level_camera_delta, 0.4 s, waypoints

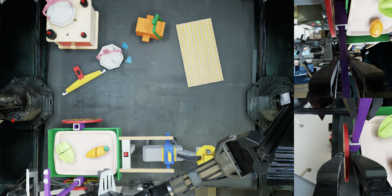R -205 724 -274, -82 58 -2, -2 0 100, 7. L -247 662 -258, 82 57 2, -2 0 100, 11. Camera 852, -1 100 3, 100 1 0

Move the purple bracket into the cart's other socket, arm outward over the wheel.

R502501497500499500493 L498482498499501499489
